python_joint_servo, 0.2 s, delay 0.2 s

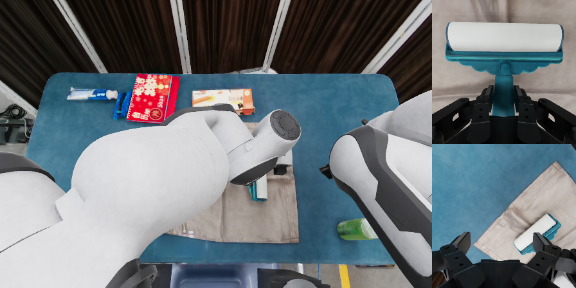R joints -7 -31 -2 -159 7 132 78, 367 -291 248, 10 9 -99, -70 72 0, 85. L joints -33 15 -9 -133 14 140 -10, 372 -66 90, -1 17 -98, -100 -3 1, 28. Camera 153 6 858, 37 1 -93, 4 -100 1
right.servo_j([-0.122, -0.549, -0.035, -2.777, 0.117, 2.312, 1.354])
right.gripper.move(0.085)
left.servo_j([-0.583, 0.259, -0.152, -2.323, 0.247, 2.438, -0.175])
left.gripper.move(0.028)

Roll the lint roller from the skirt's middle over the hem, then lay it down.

right.servo_j([-0.107, -0.554, -0.045, -2.787, 0.117, 2.315, 1.318])
left.servo_j([-0.582, 0.250, -0.152, -2.330, 0.244, 2.439, -0.170])
left.gripper.move(0.000)
